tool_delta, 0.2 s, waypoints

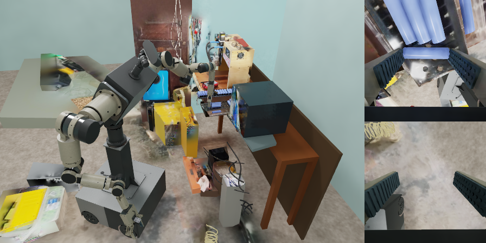R -244 1364 874, 27 95 -13, -38 -2 -92, 76. L 211 1069 1771, 0 100 0, -22 0 -98, 65. Base. Head 52 58. Camera 1127, 0 57 82, 100 0 0

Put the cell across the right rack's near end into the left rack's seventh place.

R500500500 L498500498500500500490 B500500500
